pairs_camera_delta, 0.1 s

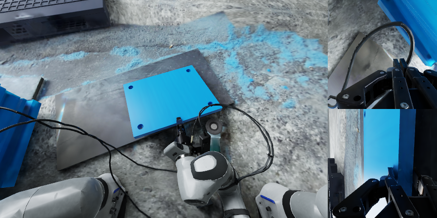R 76 63 659, -5 -63 78, 18 76 62, 31. L -508 11 336, -31 52 80, -80 -59 8, 5. Camera 728, -3 -41 -91

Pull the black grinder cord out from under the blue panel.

R: position x=+2 y=+7 z=+13 rotation rx=-0.6 ry=+0.0 rz=+0.1 grip=-30 | L: position x=-1 y=+3 z=+31 rotation rx=-0.4 ry=-1.3 rz=+0.0 grip=-5
